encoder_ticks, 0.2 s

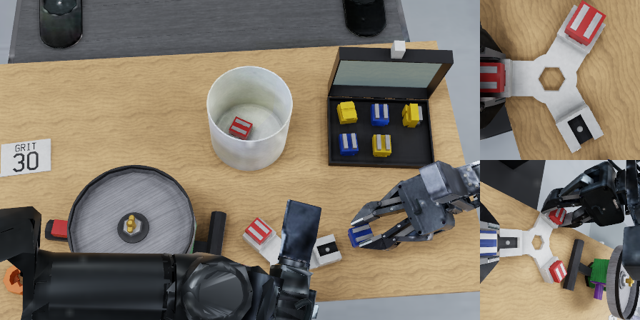R joints -25 -47 54 -61 -18 -32 69, 337 -220 69, -18 80 -58, 98 22 -1, 28. L joints -49 11 -102 -90 120 13 71, 247 -84 33, 16 -5 -99, -30 -96 0, 40. Camera 121 -14 895, 39 -3 -92, -7 -100 0
1765,1514,2662,1356,1839,1688,2833,28,1494,2171,893,1021,3416,2196,2856,40

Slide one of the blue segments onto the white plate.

1765,1529,2664,1374,1847,1681,2827,0,1494,2171,893,1021,3416,2196,2856,1
